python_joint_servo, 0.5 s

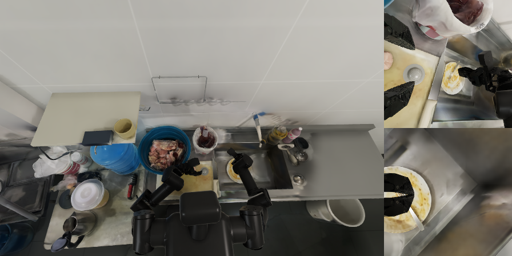R joints -18 -30 25 -76 22 53 49, 442 -363 169, 19 5 -98, 68 -72 10, 0. L joints -16 22 -44 -128 -20 70 -53, 367 -49 375, 22 -62 -76, -95 -30 -4, 65. Camera 80 26 1596, 45 -2 -89, -4 -100 0
right.servo_j([-0.319, -0.526, 0.437, -1.332, 0.375, 0.924, 0.864])
right.gripper.move(0.000)
left.servo_j([-0.275, 0.378, -0.767, -2.234, -0.344, 1.230, -0.930])
left.gripper.move(0.065)

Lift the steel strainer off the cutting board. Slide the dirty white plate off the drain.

right.servo_j([-0.189, -0.462, 0.316, -1.219, 0.312, 0.736, 0.658])
left.servo_j([-0.204, 0.286, -0.804, -2.101, -0.357, 1.157, -0.818])
left.gripper.move(0.060)
